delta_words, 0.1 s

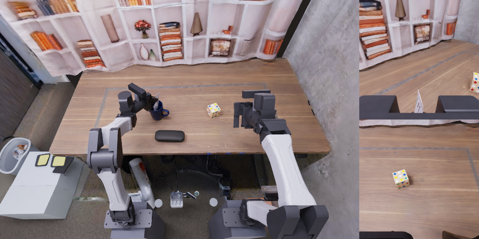R 254 678 445, -2 66 75, 100 0 3, 74. L -151 767 649, 62 16 76, 78 -2 -63, 13. Camera 913, -2 83 56, 100 3 0

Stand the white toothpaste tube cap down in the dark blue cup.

R right 0 tipaway 0 L down 26 near 10 tipnear 3 tipright 1 close 3
